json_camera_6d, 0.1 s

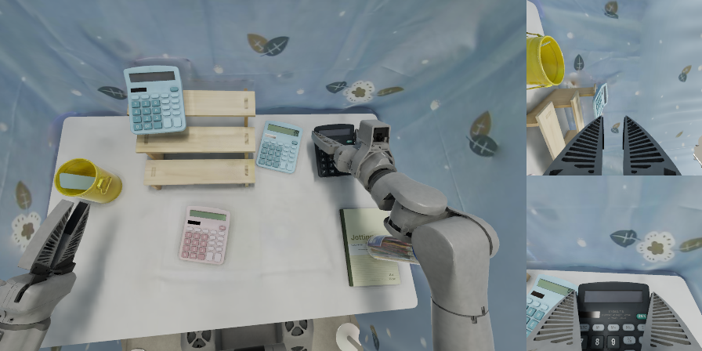R 207 -119 647, -11 -53 84, 99 -6 9, 117. L -344 62 407, 30 -93 20, 9 -18 -98, 33. Camera 663, 8 -28 -96
{"right": {"position": [0.207, -0.119, 0.647], "rotation": [-0.004, -0.846, -0.533, 0.994, -0.064, 0.094], "gripper": 0.117}, "left": {"position": [-0.344, 0.062, 0.407], "rotation": [-0.951, -0.308, -0.035, 0.094, -0.178, -0.980], "gripper": 0.033}}

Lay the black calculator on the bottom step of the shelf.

{"right": {"position": [0.209, -0.120, 0.646], "rotation": [0.000, -0.845, -0.535, 0.994, -0.059, 0.094], "gripper": 0.107}, "left": {"position": [-0.344, 0.062, 0.408], "rotation": [-0.950, -0.309, -0.035, 0.094, -0.179, -0.979], "gripper": 0.034}}
